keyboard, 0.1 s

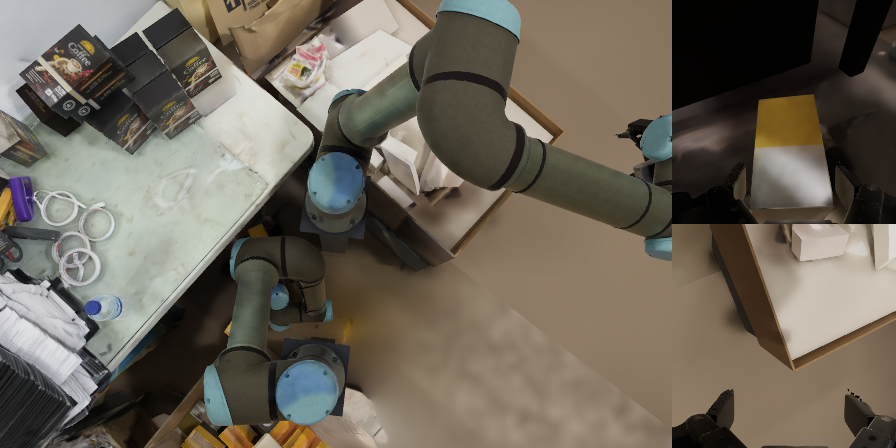R 626 987 323, -8 93 36, -41 -36 84, 88. L -274 1786 225, -27 71 65, 92 0 38, 74. Camera 1172, 0 99 17, 100 0 0

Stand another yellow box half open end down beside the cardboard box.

L> f1 x15
